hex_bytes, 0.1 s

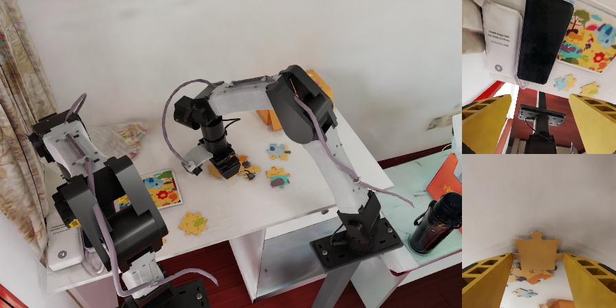R -28 838 661, 10 99 3, -56 4 83, 69. L -290 719 446, 1 100 -2, 79 0 61, 85. Camera 852, 0 77 64, 100 0 0

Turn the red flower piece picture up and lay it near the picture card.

8078516EF79789682E5397FD8B776A6FD8CF7A1004
